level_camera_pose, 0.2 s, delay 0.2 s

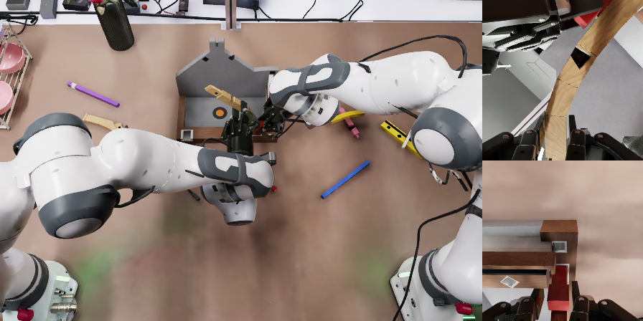R 76 1073 667, -50 87 1, 3 2 -100, 35. L 7 965 657, -1 0 100, -72 70 0, 29. Camera 1147, 1 89 45, 100 -1 0
R519768417450587501503502400035 L502741414499500600428570500029

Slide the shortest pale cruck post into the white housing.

R519763416450586501503502400035 L501741414499500600428570499037
